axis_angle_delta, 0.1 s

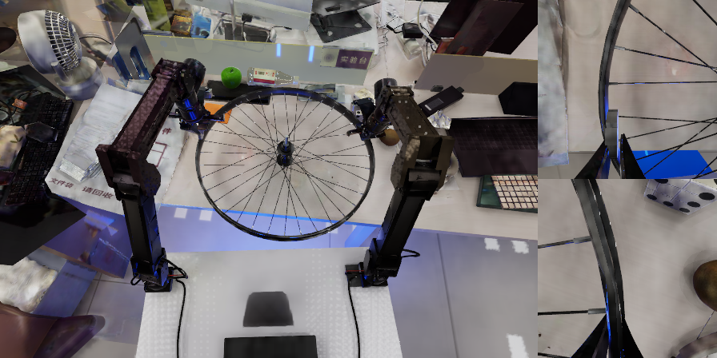R 420 -331 80, 20 6 -98, 25 -97 -1, 10. L 397 189 172, 11 -1 -99, -12 -99 -1, 8. Camera -162 -8 896, 47 0 -88, -3 -100 -1

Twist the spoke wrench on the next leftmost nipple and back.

right position: 0.7 0.2 0.1; rotation: -0.27 -0.06 0.96 2.4; gripper: 0.0
left gripper: 0.0
